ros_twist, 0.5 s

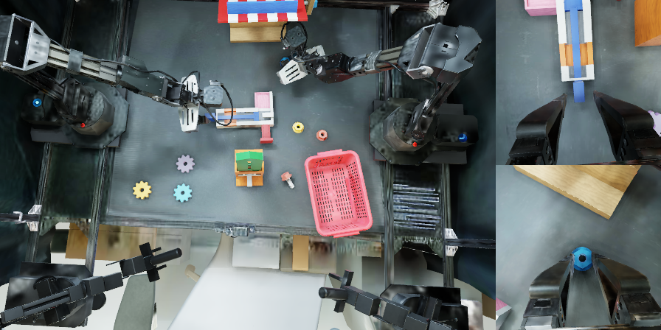R 213 -113 21, 54 40 -74, 61 -80 1, 21. L 11 119 65, 4 -43 -90, -100 -9 0, 35. Camera -311 -21 1048, 18 1 -98, 6 -100 0

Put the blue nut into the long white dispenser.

right_twist: {linear: {x: 0.001, y: 0.000, z: -0.001}, angular: {x: 0.00, y: 0.01, z: 0.00}}
right_gripper: {position: 0.012}
left_twist: {linear: {x: 0.002, y: -0.005, z: -0.044}, angular: {x: 0.00, y: 0.00, z: 0.00}}
left_gripper: {position: 0.034}
